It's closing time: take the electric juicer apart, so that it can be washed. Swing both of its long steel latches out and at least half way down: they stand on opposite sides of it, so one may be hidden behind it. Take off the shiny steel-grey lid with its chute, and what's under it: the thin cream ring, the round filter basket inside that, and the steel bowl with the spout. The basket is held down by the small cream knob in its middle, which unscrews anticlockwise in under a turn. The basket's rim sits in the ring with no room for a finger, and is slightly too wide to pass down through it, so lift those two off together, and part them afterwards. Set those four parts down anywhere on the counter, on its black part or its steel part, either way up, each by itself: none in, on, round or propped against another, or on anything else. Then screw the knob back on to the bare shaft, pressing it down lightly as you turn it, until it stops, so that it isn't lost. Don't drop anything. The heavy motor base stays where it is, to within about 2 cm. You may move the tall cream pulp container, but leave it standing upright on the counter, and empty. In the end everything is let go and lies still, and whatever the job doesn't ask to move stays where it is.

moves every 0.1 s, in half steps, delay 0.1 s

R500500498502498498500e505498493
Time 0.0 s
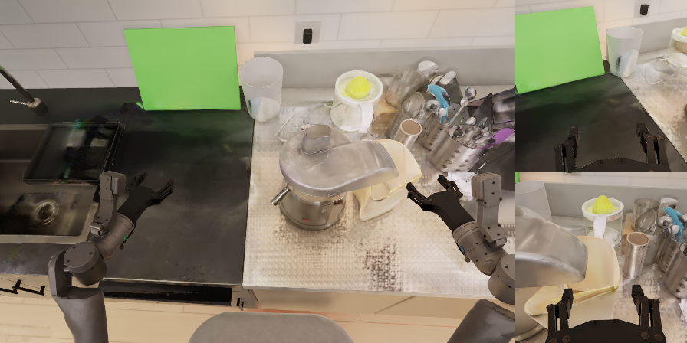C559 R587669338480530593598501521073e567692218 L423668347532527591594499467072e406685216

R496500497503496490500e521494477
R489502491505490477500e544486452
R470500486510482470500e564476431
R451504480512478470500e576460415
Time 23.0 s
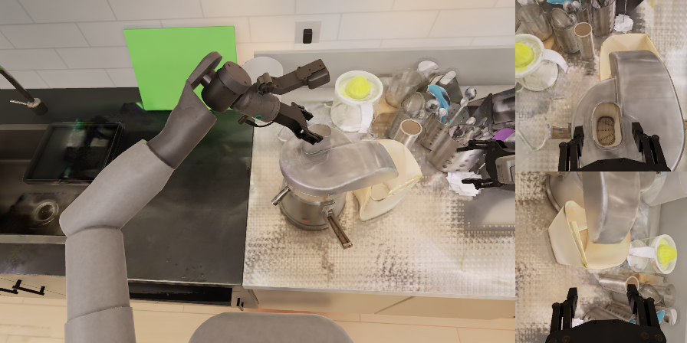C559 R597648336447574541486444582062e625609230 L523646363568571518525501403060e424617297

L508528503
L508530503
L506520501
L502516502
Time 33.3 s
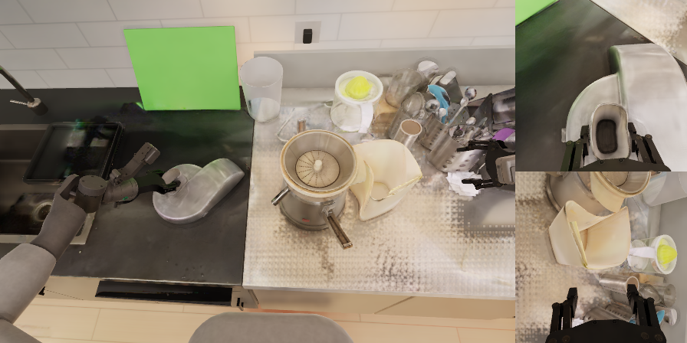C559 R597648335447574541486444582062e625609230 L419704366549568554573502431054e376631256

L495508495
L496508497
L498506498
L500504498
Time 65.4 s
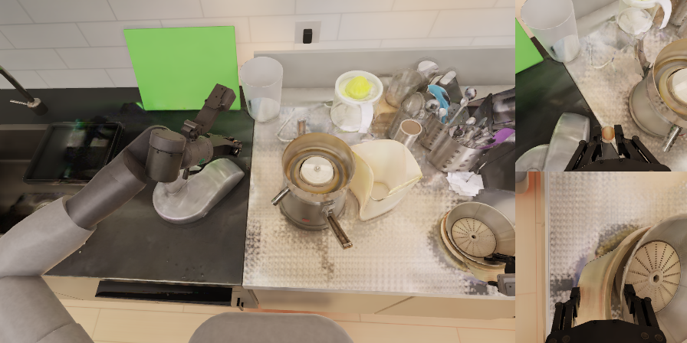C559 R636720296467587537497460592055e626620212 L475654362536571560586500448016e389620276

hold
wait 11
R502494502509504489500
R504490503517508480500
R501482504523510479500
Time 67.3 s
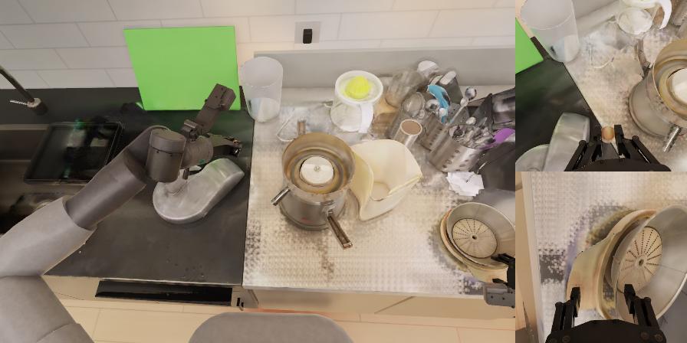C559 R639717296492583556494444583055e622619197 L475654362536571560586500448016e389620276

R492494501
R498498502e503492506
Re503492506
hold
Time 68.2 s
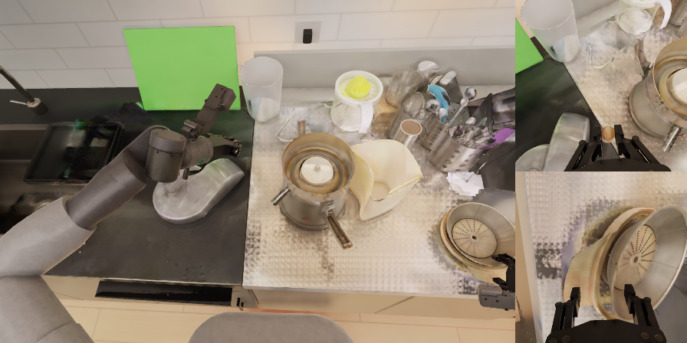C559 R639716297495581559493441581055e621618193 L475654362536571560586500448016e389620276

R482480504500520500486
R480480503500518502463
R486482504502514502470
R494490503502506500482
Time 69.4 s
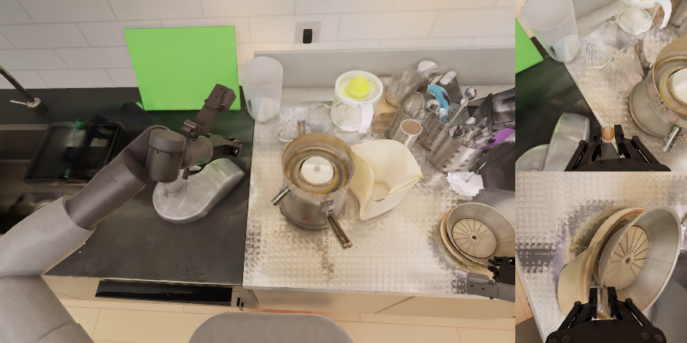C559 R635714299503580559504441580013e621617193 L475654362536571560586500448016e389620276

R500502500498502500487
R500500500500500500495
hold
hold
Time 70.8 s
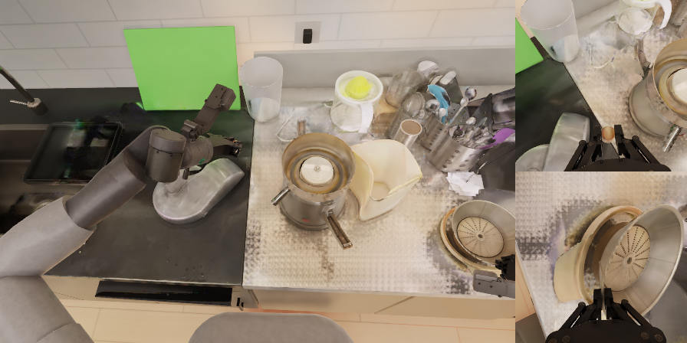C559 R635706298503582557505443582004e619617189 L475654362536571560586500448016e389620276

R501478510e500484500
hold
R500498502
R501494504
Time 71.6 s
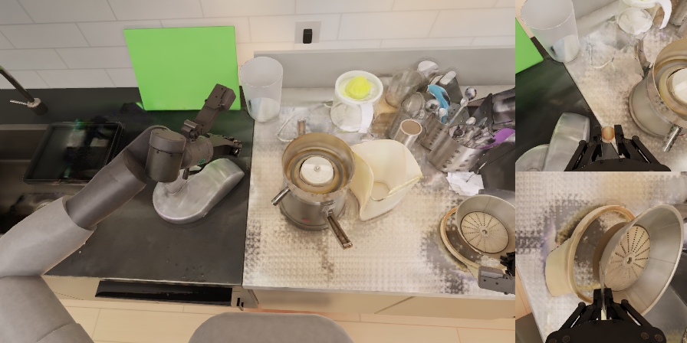C559 R635701299503581559505441581004e619615189 L475654362536571560586500448016e389620276

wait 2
R529496506500504500497
R558492513500510500497
R575490516500514498497
R573494519500512500497
R571498519500512500497
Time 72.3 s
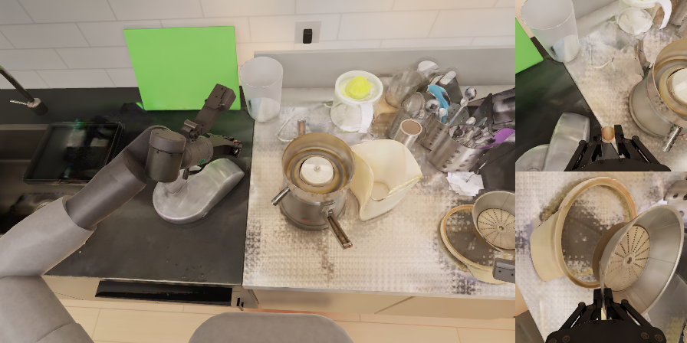C559 R647700301507581558511441580004e620615192 L475654362536571560586500448016e389620276

R573500517500512500497e513494537
R573500519502514500496e513494539
R573504517500514498496
R571504515500512498496
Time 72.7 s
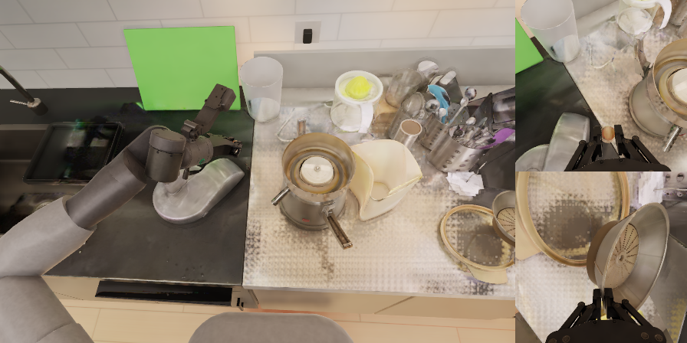C559 R661700305513581558518441579005e623616199 L475654362536571560586500448016e389620276

R573504515500512500496
R573506515500512500495
R566506514500512500495
R556514515500510500495
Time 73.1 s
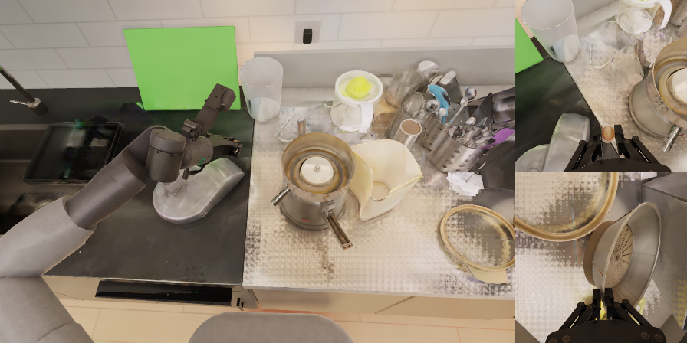C559 R676701308518581556525441577006e625618207 L475654362536571560586500448016e389620276

R552522513500508500495
R531520506
R514528500498504500495
R506536497
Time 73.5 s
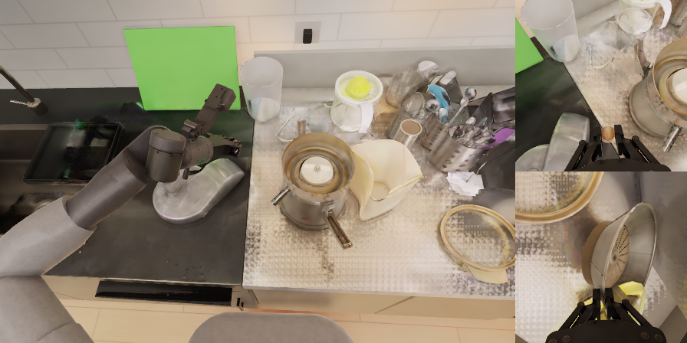C559 R684704310521580556529440575006e626619214 L475654362536571560586500448016e389620276

R504536497
R503534492
R499530494
R496524497
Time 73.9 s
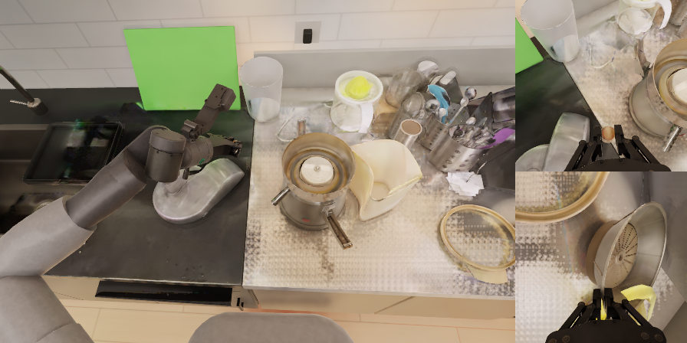C559 R685710310521580556530440575005e626620218 L475654362536571560586500448016e389620276

R496520499
R496518499
R496518499
R496520499
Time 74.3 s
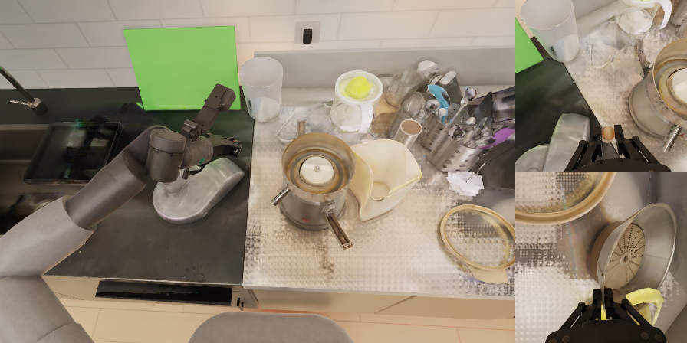C559 R685713310521581555530441575005e626621219 L475654362536571560586500448016e389620276

R496516499
R496510499
R496506499
R496506499
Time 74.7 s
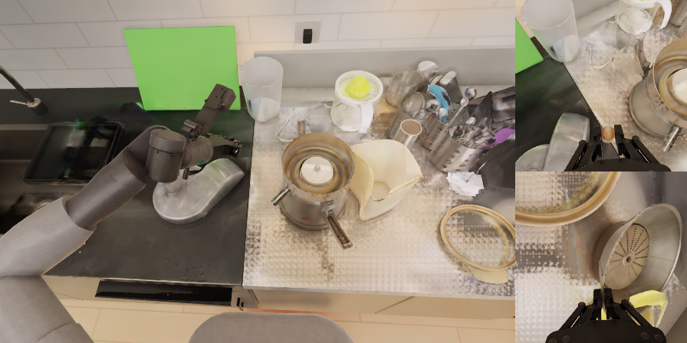C559 R685715310521581555530441575004e626621220 L475654362536571560586500448016e389620276

R496506499
R496506499
R496504499
R496504499
R496504499
R496504499
R496504499
R496504499
R496504499500500500523
R496504499500500500523
R502502498498500500517
R507500495
R504498499
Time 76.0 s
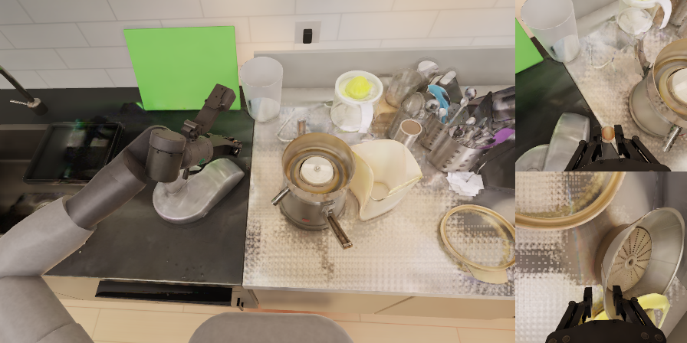C559 R684715310521581555530441575026e626621220 L475654362536571560586500448016e389620276

hold
hold
R494466483
R487434465
R471420478502492498500
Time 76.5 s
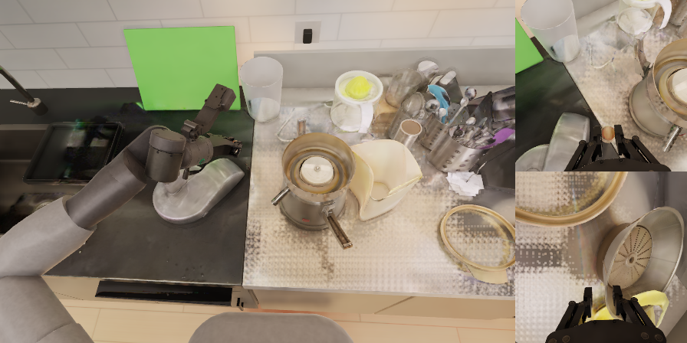C559 R684712307521582554529442576026e626620216 L475654362536571560586500448016e389620276

R449424497500482498500
R426430518498472498500
R415434529498466498500
R408438534498464498500
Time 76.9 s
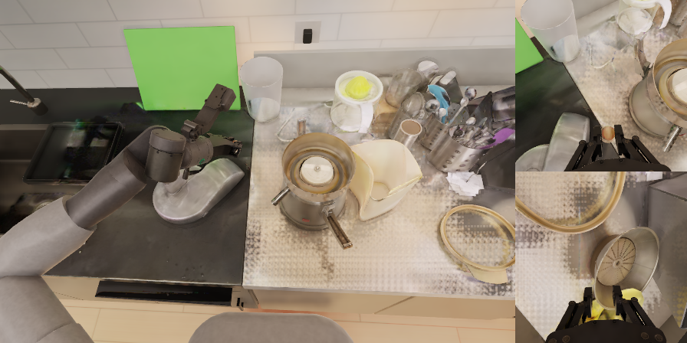C559 R672698306514583554517444581026e625617205 L475654362536571560586500448016e389620276

R409438532496464497500
R409436532496464497500e500488500
R409436532497462496500e501488508
R409444526494462497500
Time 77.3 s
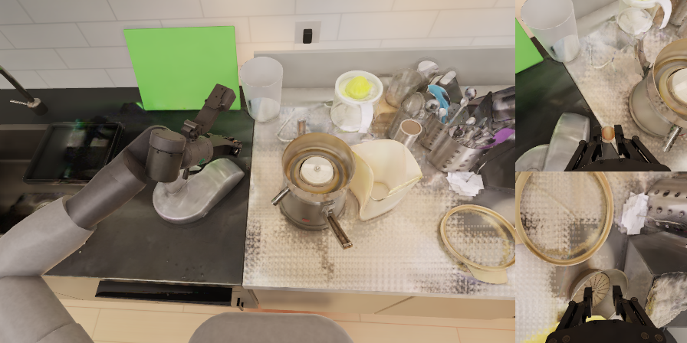C559 R653685312501584554494447584026e624616204 L475654362536571560586500448016e389620276

R409446528494464497500
R417450531498468498500
R429458527498472498500
R439464524498476498500
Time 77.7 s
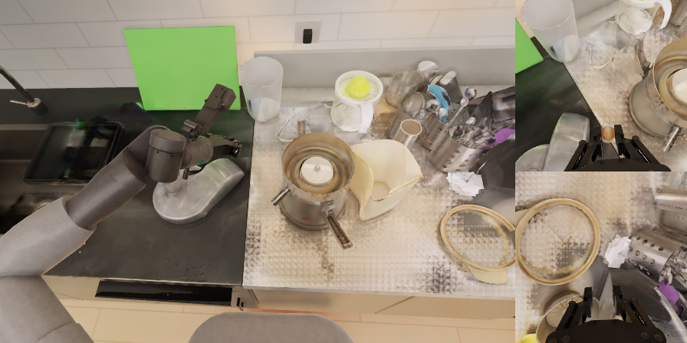C559 R636676317490587548473451583026e625616208 L475654362536571560586500448016e389620276

R435466525498474498500
R435470525496474499500
R435472527498476498500
R435474527498476498500
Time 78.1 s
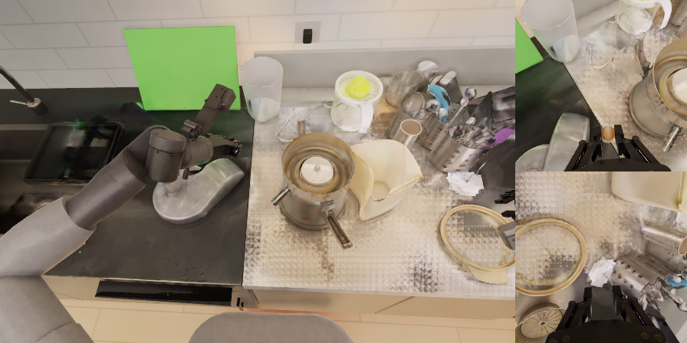C559 R623670321483589543458454578026e626618214 L475654362536571560586500448016e389620276

R431476525498474498500
R433476527498474498500
R435480527498476498500
R433482527498476498500
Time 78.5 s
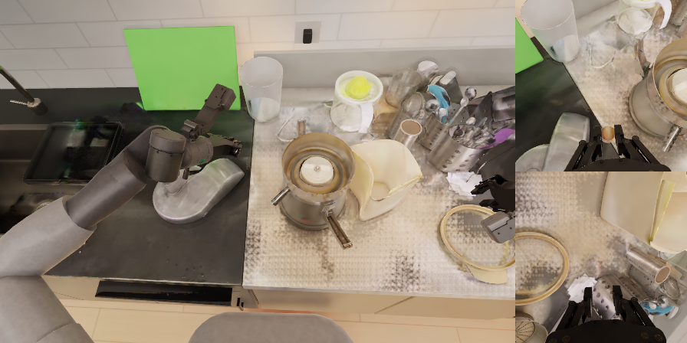C559 R612667325478590538445457572026e626620222 L475654362536571560586500448016e389620276

R433484525496474499500
R431486527496474499500
R431488531498476498500
R433490529497476496500
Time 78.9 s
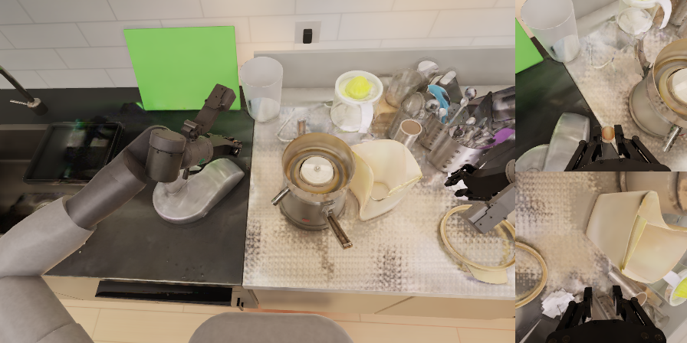C559 R596664330472591530432460561026e625620235 L475654362536571560586500448016e389620276

R433490527497476496500
R433490527497476496500
R433492527496476497500
R433492527496476497500
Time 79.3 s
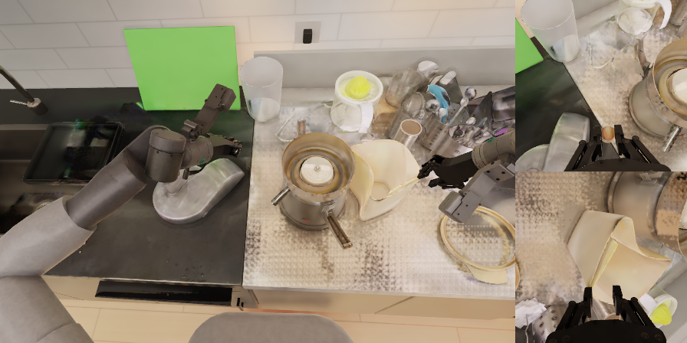C559 R582663336469593522421462549026e621615246 L475654362536571560586500448016e389620276

R433492529496476497500
R435494529496476499500
R435498527498480498500
R439502524498484498500
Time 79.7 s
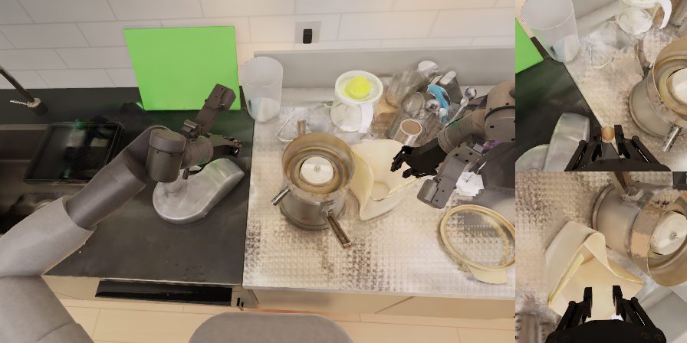C559 R570662340467593515414464537026e616611257 L475654362536571560586500448016e389620276

R444504519498486498500e467472539
R465506513498492498500e475468523
R477502511
R477504509
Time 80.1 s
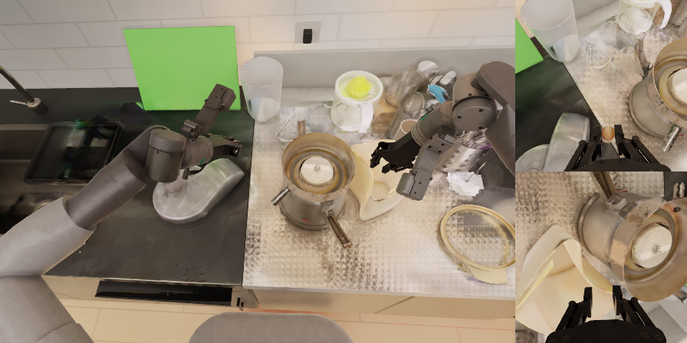C559 R558663344467594510411465530026e609606265 L475654362536571560586500448016e389620276

R475506509
R481508507e485474508
R485508506e485468506
R493502505
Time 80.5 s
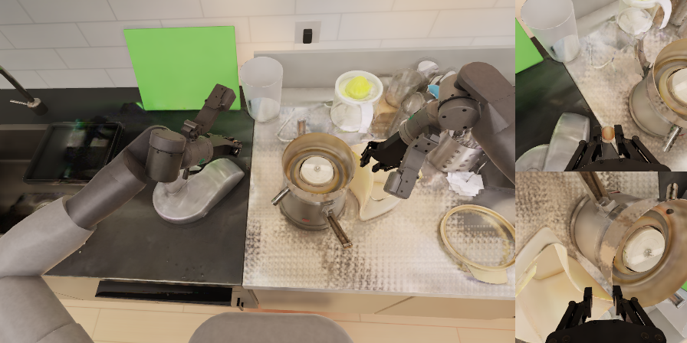C559 R553664346466594510411465530026e607604267 L475654362536571560586500448016e389620276

R491500505
R489502506
R489502506e486476504
R490504503e486472502
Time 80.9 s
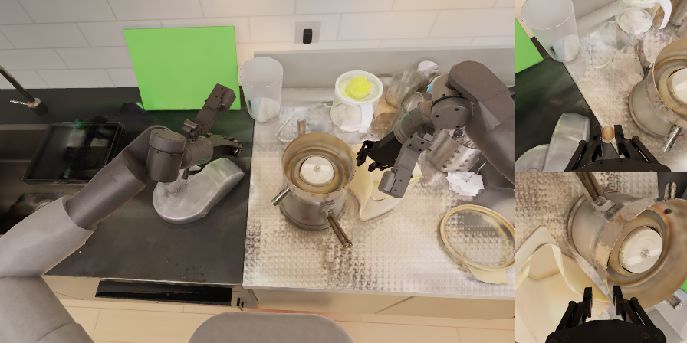C559 R551665346467594510411465530026e605601268 L475654362536571560586500448016e389620276

hold
hold
hold
hold
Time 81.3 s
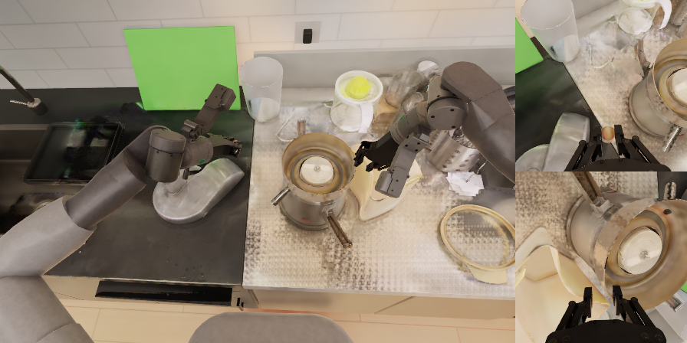C559 R550665347467594510411466530026e604599269 L475654362536571560586500448016e389620276

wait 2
R494516501
R488530502
R492528499
R494526499
R492526501
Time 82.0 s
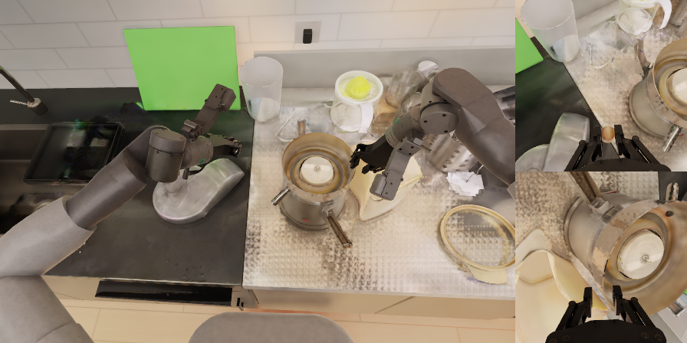C559 R549669347467594511411465529026e603600269 L475654362536571560586500448016e389620276

R492528499
R496518499
R496516501e494496503
R496516501e495496505
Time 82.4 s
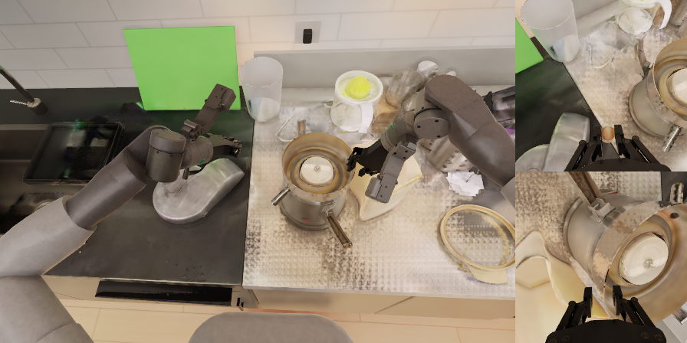C559 R547673347467594510411465530026e603601270 L475654362536571560586500448016e389620276

R500514502
R498512502
R496516501
R498516500
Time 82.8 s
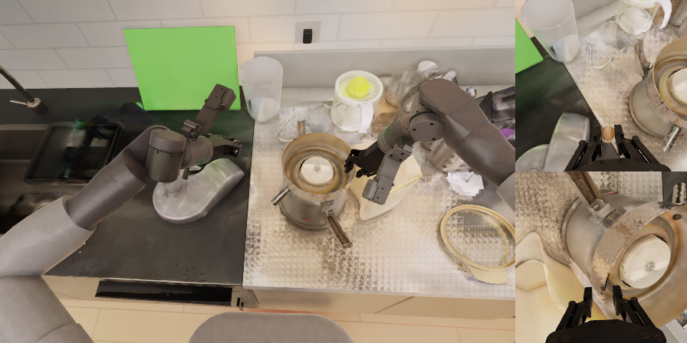C559 R546675348467594511411465529026e602601271 L475654362536571560586500448016e389620276

R500512500
R500508500500500498475
R500504500500500498475
R500504498500500500486
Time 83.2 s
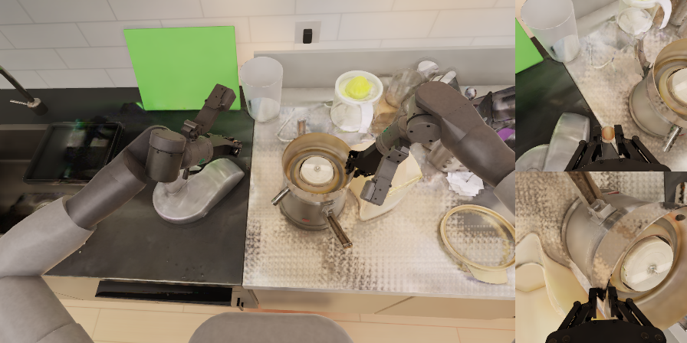C559 R546676348468594511411466529013e602601271 L475654362536571560586500448016e389620276

R498502498500500502490
R498502498500500502490
R498502498500500500490
hold
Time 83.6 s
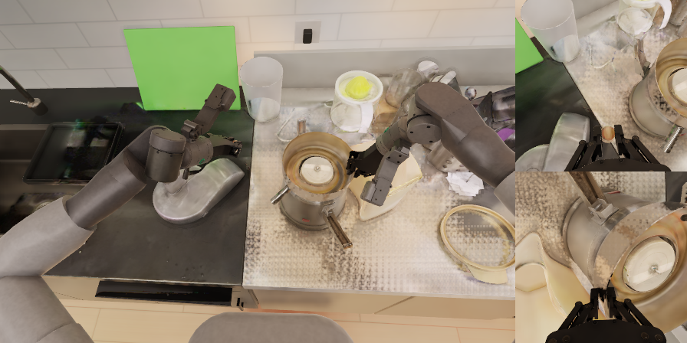C559 R546676348468594511411466529011e602601271 L475654362536571560586500448016e389620276

hold
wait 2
R500484500
R500468500
R498440502499500506490
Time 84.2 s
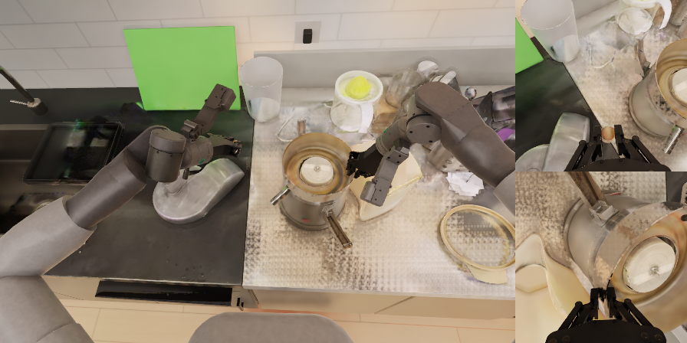C559 R546676347468594510411466530011e602601271 L475654362536571560586500448016e389620276

R497422504499500510490
R499412508501500510490
R499410508501500510490
R499440508501500506490
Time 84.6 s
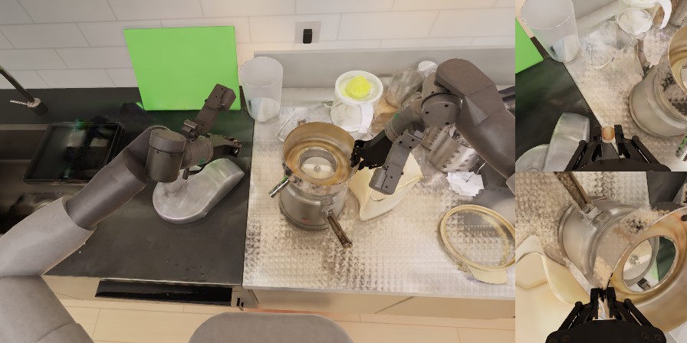C559 R546663347463593507412463531011e601597270 L475654362536571560586500448016e389620276

R499474508
R499492504
R499492504
R498492502
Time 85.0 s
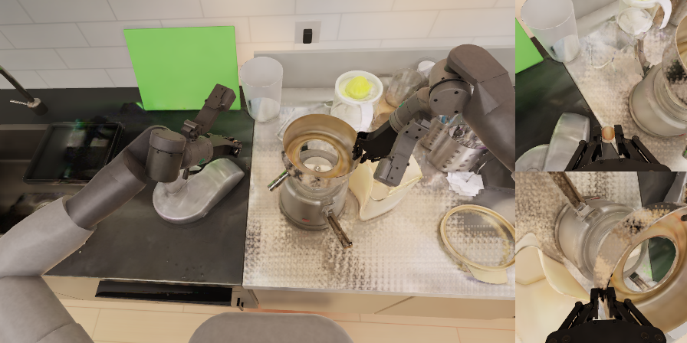C559 R546658348462592507413462531011e600595270 L475654362536571560586500448016e389620276

R500494502
R500494502
R500494502
R498496502
hold
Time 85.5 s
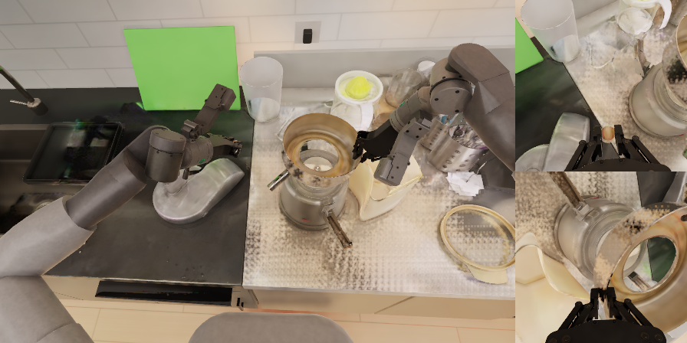C559 R546658348462592507413461531011e601595270 L475654362536571560586500448016e389620276

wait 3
R517496476500510502490
R536492453500520502490
R549490441500524500490
R545494440498524500490
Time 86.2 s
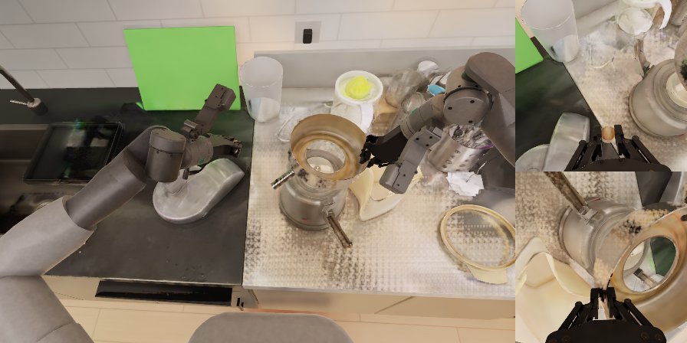C559 R550656342461591511417460539011e607595263 L475654362536571560586500448016e389620276

R545498440498524502490e546498421
R545502442498524502490e542502420
R543502440500524502490 Le498486498
R545504440500524502490 Le497484496
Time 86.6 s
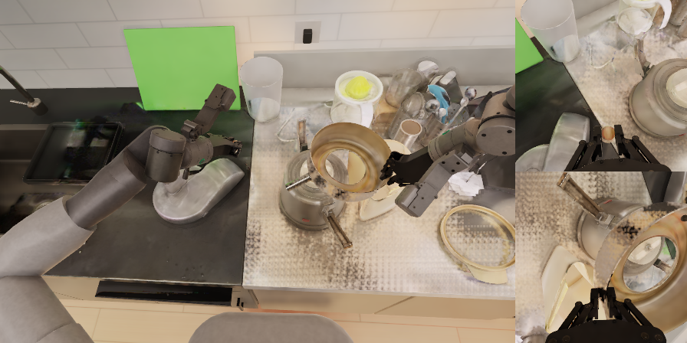C559 R559656331462591517426459554011e617597247 L475655362537571560586500448016e389620276

R545506440498522502490 L496496501
R543506442498522502490
R543506442500524502490
R541506440500524502490
